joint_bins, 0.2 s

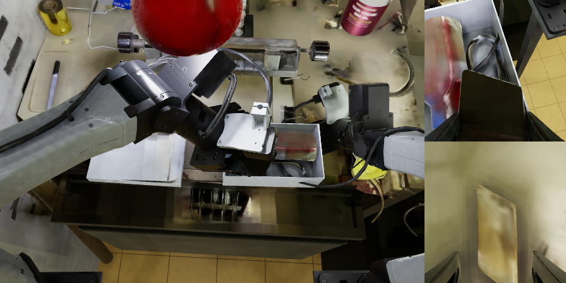R joints 6 92 36 0 -8 -12, 344 -251 7, 53 20 -82, 34 -94 0, 55. L joints -49 100 83 -45 34 49, 207 -65 176, -15 -67 -73, -96 27 -5, 50. Camera 3 1 705, 40 -1 -91, -1 -100 1

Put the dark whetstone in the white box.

128 128 128 128 128 128 145 127 128 128 128 128 129 103
